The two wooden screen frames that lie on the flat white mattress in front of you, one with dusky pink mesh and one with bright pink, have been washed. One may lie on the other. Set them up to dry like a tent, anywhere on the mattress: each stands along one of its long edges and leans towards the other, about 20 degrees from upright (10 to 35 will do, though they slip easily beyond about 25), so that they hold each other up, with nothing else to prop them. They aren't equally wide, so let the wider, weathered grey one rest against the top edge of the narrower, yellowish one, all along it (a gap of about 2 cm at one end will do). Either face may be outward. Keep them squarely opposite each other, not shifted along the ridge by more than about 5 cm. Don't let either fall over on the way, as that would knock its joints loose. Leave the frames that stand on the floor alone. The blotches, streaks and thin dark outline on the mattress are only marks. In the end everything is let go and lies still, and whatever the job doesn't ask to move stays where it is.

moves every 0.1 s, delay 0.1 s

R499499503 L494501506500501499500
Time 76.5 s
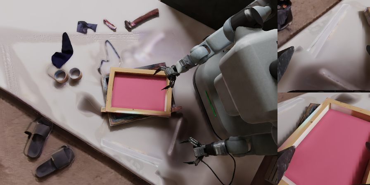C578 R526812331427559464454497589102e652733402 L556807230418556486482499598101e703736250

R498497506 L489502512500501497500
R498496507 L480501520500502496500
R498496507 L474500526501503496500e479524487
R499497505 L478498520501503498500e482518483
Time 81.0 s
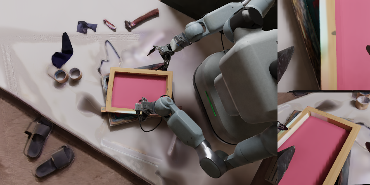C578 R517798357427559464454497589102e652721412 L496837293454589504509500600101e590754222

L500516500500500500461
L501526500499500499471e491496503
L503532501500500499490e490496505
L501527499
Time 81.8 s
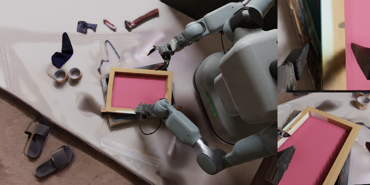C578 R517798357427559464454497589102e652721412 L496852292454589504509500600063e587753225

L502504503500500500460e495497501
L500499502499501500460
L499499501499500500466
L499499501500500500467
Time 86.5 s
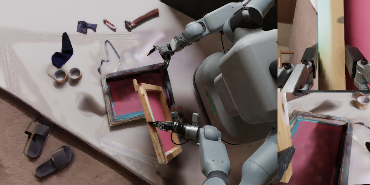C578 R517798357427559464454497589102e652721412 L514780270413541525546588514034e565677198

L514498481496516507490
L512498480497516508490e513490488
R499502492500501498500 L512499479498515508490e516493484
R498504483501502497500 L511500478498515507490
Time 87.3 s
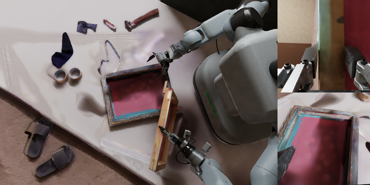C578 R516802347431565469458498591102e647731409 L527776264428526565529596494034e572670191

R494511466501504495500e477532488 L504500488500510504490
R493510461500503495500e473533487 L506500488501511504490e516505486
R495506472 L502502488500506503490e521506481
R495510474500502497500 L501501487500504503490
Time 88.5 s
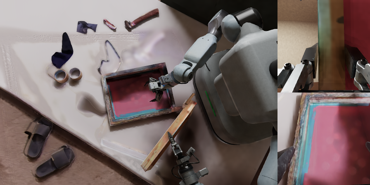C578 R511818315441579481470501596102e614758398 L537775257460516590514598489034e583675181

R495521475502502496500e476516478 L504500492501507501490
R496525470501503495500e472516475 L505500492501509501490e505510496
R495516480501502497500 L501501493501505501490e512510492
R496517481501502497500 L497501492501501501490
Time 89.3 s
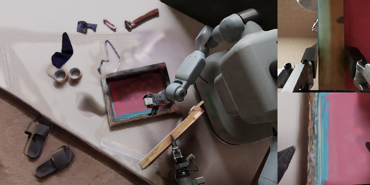C578 R508834297449585487477501597102e598767382 L541775254476514596510599488034e587679179

R497517485501502498500e477502490 L496500497
R497517485501501497500e471500493 L497499498
R495512489 L499501498
R496510492501501499500 L499501497e512505493
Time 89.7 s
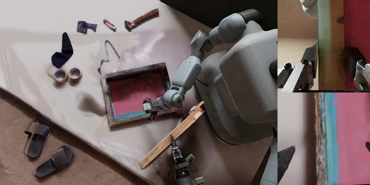C578 R507840291452587489479501598102e590768378 L540775254475513596510599489034e590681177

R499506494e481498499 L499501498e514506493
R498505495e476496503 L498499499
R495504496 L499499501
R498506495501500499500
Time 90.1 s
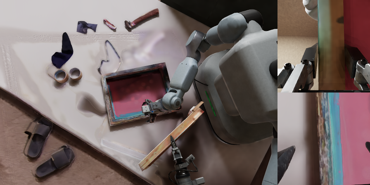C578 R507843289453587489480501598102e584767377 L540775253474513596510599489034e593682175

R499506494e482497498
R498506494e478495500 Le511504495
R496505497501500500500 Le511505495
R498503498
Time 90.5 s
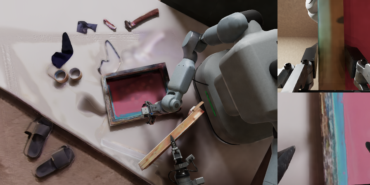C578 R507845287454588490480501598102e579766376 L540775253475513596510599489034e594683175

hold
hold
hold
hold
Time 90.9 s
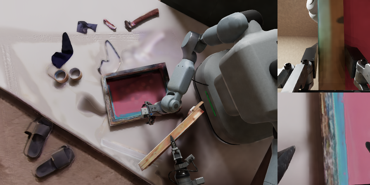C578 R506846287454588490481501598102e578766376 L540775253474513596510599489034e595683174

hold
hold
hold
hold
R500508500500500501460
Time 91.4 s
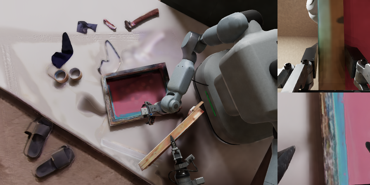C578 R506846286454588490481501598102e578766375 L540775253474513596510599489034e596683174

R500516500501500501460
R500526501501500500468
R499531500501501500487e491499494
R499528503e490499496
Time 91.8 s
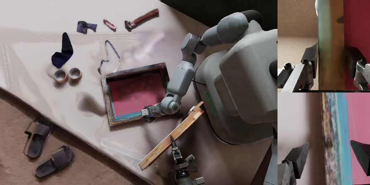C578 R506853286454588491481501598064e578766374 L540775253474513596510599489034e596683174

R499522502
R499518501
R500516501
R500509501500500500460
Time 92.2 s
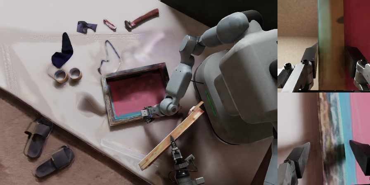C578 R506862286454588492481500598062e575766372 L540775253474513596510599489034e596683174

R499503501500500500460
R499500500500500500460
R500500499499500500467
R500500500499500500468
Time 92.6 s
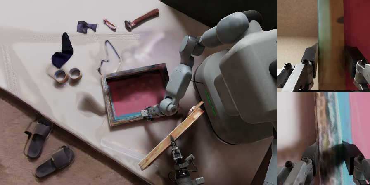C578 R506863286454588492481499598033e575766371 L540775253474513596510599489034e596683174

R500500500500500500468
R500491501497500500490
R500482501494500499490
R498466503490500499490
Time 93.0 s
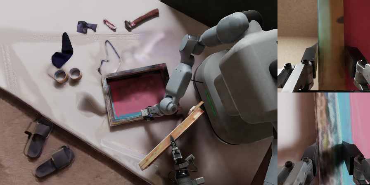C578 R507862287455588489481502598033e576766374 L540775253474513596510599489034e596683174

R496454504486500498490
R495445508483500498490
R494440512481500498490
R494439516481500498490
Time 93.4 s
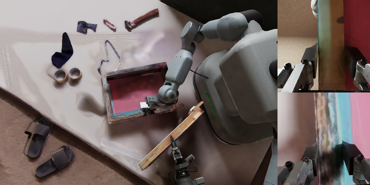C578 R506845290459586471482523596033e577760390 L540775253474513596510599489034e596683174

R493440519481500498490
R493443523481500498490
R492444527482500498490
R492446529483500498490
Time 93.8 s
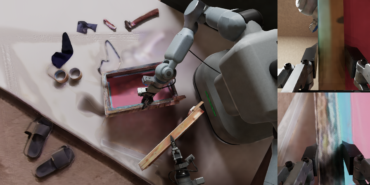C578 R504823298463577449484549586033e580746412 L540775253474513596510599489034e596683174

R492447530484500498490
R491449532485500499490
R490449532485500499490
R491457528488500500490
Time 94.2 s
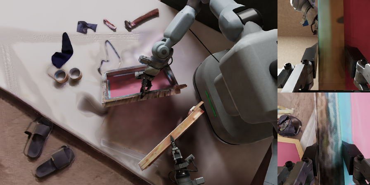C578 R502803310466565431488569571033e583727428 L540775253474513596510599489034e596683174

R493465524491500500490
R496481513495500500490
R497493504
R498496499
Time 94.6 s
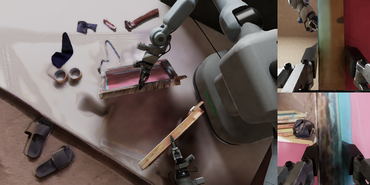C578 R501793318467558425489576564033e583712435 L540775253474513596510599489034e596683174

R497494498
R497494498
R498495498
R499497499
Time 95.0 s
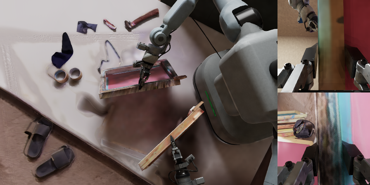C578 R500792318467557425488576563033e583712435 L540775253474513596510599489034e596683174

R499498499
hold
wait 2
R501495494498498500490
R503491489496496499490
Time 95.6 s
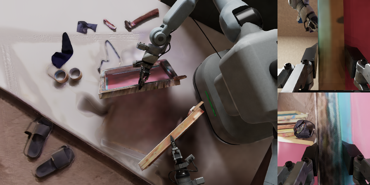C578 R500791318467557424488577563033e583713435 L540775253474513596510599489034e595683174

R505487482493493498490 L494500506498501499490
R506486478490491497490 L488501512497501498490
R506485474489490497490 L480499521496501498490
R505486474490489496490e481513490 L475499526496501497490
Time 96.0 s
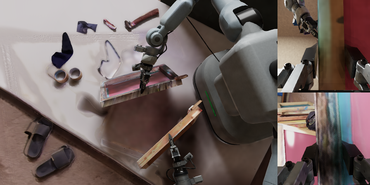C578 R503785310478548415483584552033e581717432 L537776256475517595513598486034e593682175

R503490479493492497490e478504493 L480498523497501498490
R502492481494493497490 L480498523497501499490
R506494479494491496490 L478502524497501498490
R507491475492490496490e479514486 L475500529497502498490
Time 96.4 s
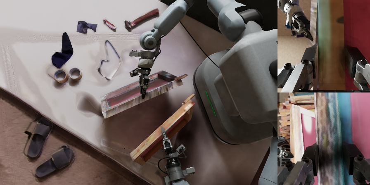C578 R506781300492540409481589540033e574722429 L529777265476523594517597481034e587681179

R501494485495495498490e480499493 L483500517
R503496482496493497490 L491514507
R508496473494488496490 L492530503
R508493474494489496490 L494528504
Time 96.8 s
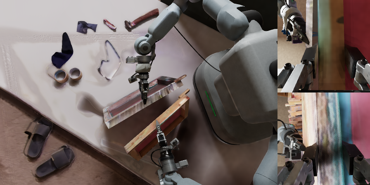C578 R508779292505532405480593530033e565724424 L523781272478525594518596478034e580682183

R504503479497491497490e462489483 L496521502
R504511481499492498490 L495516500
R505510482499493498490 L497514500
R503510490499496499490e481496487 L497513501
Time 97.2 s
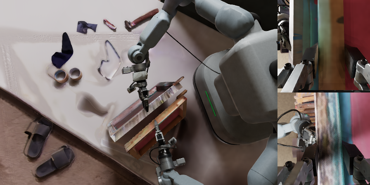C578 R511779283518527405480595523033e551721417 L522789273478526594518596478034e576690186

R501513495 L496512501499500500490
R501513497 L496511502
R502508497500499499490 L496508501
R503504496501499500490e490491496 L496505502499500500490
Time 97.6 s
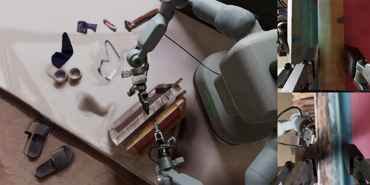C578 R511784280521527406479595522033e547721414 L522794274478526594519596478034e575693188

R504503495e489487498 L495504504498500499490e490496508
R507504495502500501490 L495505505497500498490e489494509
R507504495502500501490 L496505504497501499490
R507503496502500501490 L497504503497501499490
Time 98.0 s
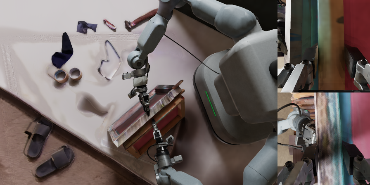C578 R513784278520529406477594524033e544718413 L520795275478528594520595477034e572693190

R505502498e495493499 L498504501
R503501499e494493499 L499503499
R502501500 L500503498
L500503498
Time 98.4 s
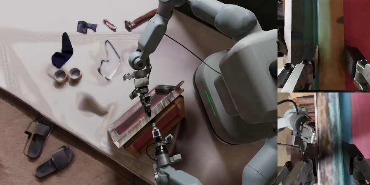C578 R514785277520530407476594525033e543717413 L519795276478529593521595475034e571692191

L500503498
L500503498
L500503498
L500503498
L500502498
L500502498
L500502498
L500502498
L500502499
L500502499
L500502499
L500502499
L500502499
R500501500500500500525 L500502499500499500514
R500501500500500500525 L500502499500499500514
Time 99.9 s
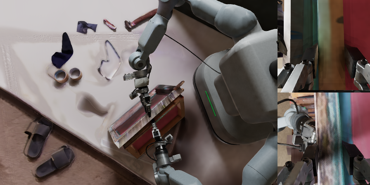C578 R514785277520530407476594525033e543716413 L519795276479529593520595475034e571692191

R500501501501500500522 L501501499500500499512
R499502501501500500508 L502498502
L501497503
L501498503
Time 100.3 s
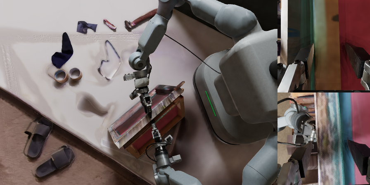C578 R514785277520530407477594525056e543716412 L519796275479531593521594474046e571692191

L501498503
L500498502
R497500503 L503498499
R495499506 L505499496
R490496511 L509496489
R486494515e496486503 L512494483
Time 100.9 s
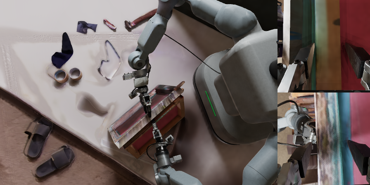C578 R513784279521530407477594525056e542715413 L521795275479530593521594475046e572691190

R480490521e495482504 L517490477
R477488525 L521488474
R483492518 L514491481
R482486518 L515485481
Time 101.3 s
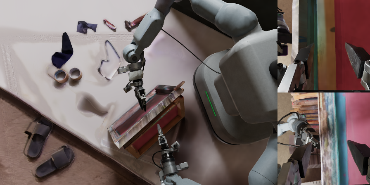C578 R506780286521530407477594525056e542710415 L527792267479530593521594475046e578687185

R479477524 L520476477
R476469523500501501540e495468506 L518470475499499500540
R482468517500501501540 L514467483500499500540
R492471510500500501534 L508469491500500501540
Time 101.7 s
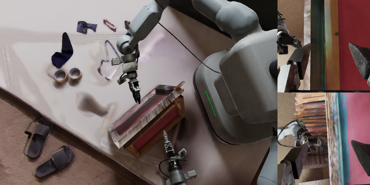C578 R499771294520530407477594525076e541702417 L534783258479530593521594474066e586678180

R496474506501499500516e495469501 L505474495500500500525e508474499
R501485502500499499506e495479499 L502485498500500500513e500483503
R501495500 L502495499500500500505
R503501499
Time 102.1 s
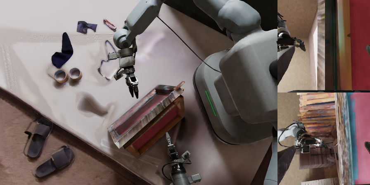C578 R496763297520530407477594525100e539692417 L536774257478530593521594475100e589670178

hold
hold
hold
hold
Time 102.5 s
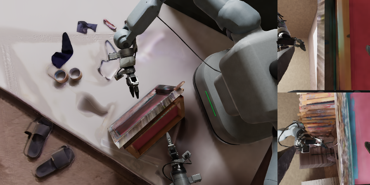C578 R497763297521530407477594525100e539692417 L536774256478530593521594475100e589670178

hold
hold
hold
hold
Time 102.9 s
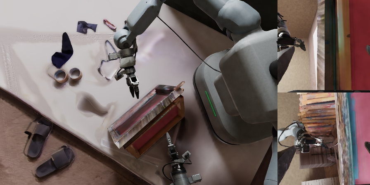C578 R497763297521530407477594525100e539692417 L536774256478530593521594475100e589670178

hold
hold
hold
hold
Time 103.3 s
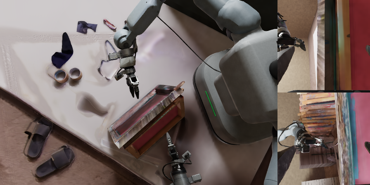C578 R497763297521530407477594525100e539692417 L536774256478530593521594475100e589670178

done
